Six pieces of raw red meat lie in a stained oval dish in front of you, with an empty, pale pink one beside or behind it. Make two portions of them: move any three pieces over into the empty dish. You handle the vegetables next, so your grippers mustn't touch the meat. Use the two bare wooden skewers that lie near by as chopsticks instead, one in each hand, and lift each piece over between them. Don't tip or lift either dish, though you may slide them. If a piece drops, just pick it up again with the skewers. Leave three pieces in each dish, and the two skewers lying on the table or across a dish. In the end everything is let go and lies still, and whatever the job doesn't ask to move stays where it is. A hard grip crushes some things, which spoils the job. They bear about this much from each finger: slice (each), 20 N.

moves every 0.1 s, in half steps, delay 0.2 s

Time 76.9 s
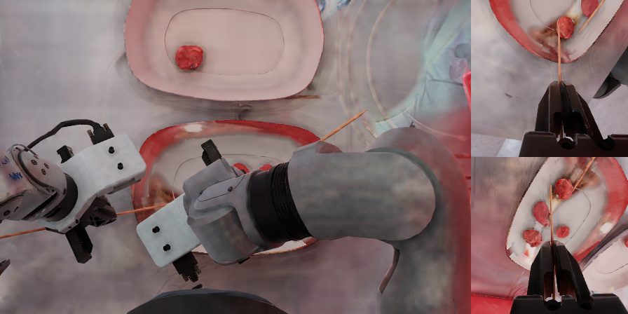C583 R496691258502600500451501587002e526615259 L463697255532594485549470418002e423629239

R504504507 L500504506
R502504509 L501502502
R502504512 L503500497
R502504514 L504500492
R500502513 L502500490
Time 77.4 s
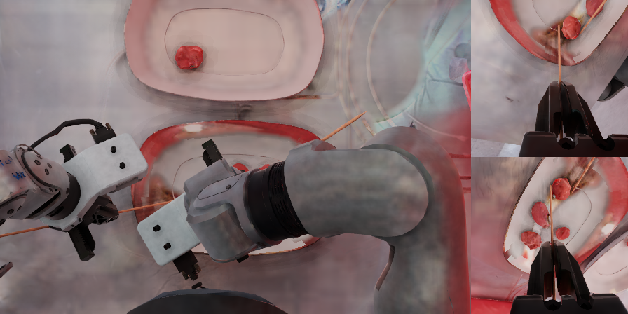C583 R496693259502600501451500587002e525616259 L464698256532594486549471418002e423630240

R501500510 L502500490
R501500510 L502500490
R502494509 L501494492
R502488509 L499490493
R501474507 L498474494
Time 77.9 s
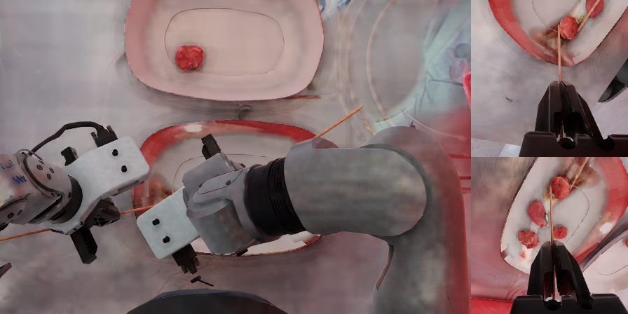C583 R496693260502600501451500587002e525616259 L464699255532594487549472417002e423629239

R501458507 L503460497
R498466507 L503468497
R498482504 L503486495
R498494504 L503496495
R497494505 L503496497
